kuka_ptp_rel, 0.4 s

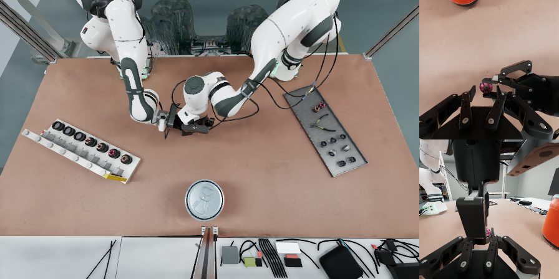R joints 64 34 -33 -128 131 105 -149, 462 -41 138, 15 96 -23, 99 -16 -1, 36. L joints -35 44 -23 -80 17 119 -50, 457 -36 142, -1 -1 -100, -17 -98 1, 58. Camera 818 25 943, -33 -2 -94, 0 100 -2

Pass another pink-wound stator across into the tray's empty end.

R: PTP_REL {A1 0.09, A2 -0.02, A3 -0.10, A4 -0.03, A5 0.00, A6 0.00, A7 0.00}
R: GRIP(0.3)
L: PTP_REL {A1 0.04, A2 -0.06, A3 -0.04, A4 -0.19, A5 0.02, A6 0.11, A7 -0.03}
L: GRIP(58.0)
